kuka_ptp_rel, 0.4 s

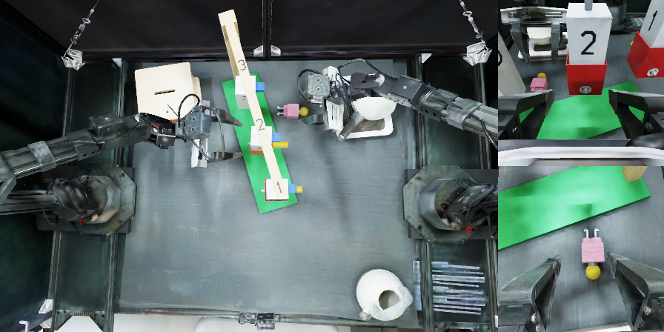R joints -48 8 32 64 34 -96, 242 -97 85, 0 68 -73, 100 -1 -1, 53. L joints 36 -5 46 72 -36 -51, 148 67 157, -2 -91 -42, -100 2 0, 64. Camera 3 2 851, 11 5 -99, 1 -100 -5

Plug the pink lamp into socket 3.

R: PTP_REL {A1 -0.41, A2 1.80, A3 -0.59, A4 1.42, A5 -0.27, A6 -2.05}
R: GRIP(54.1)
L: PTP_REL {A1 12.38, A2 4.84, A3 0.13, A4 1.20, A5 -12.86, A6 7.09}
L: GRIP(63.6)
